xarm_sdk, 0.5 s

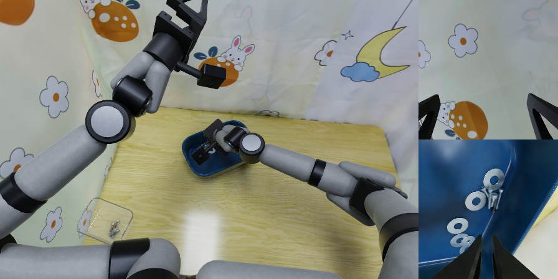R 480 96 79, 39 21 -90, 57 71 42, 10. L 454 143 547, 92 -39 8, 23 34 -91, 89. Camera 9 79 830, 53 4 -84, 8 -100 0
right.set_servo_cartesian([479.6, 96.4, 78.9, 155.1, 9.1, 137.2])
right.set_gripper_position(94)
left.set_servo_cartesian([454.2, 143.2, 546.9, -84.8, 23.7, -110.8])
left.set_gripper_position(842)

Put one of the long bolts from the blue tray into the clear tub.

right.set_servo_cartesian([485.8, 101.1, 68.7, 154.4, 9.2, 137.1])
right.set_gripper_position(92)
left.set_servo_cartesian([454.1, 143.0, 547.0, -84.8, 23.7, -110.8])
left.set_gripper_position(840)
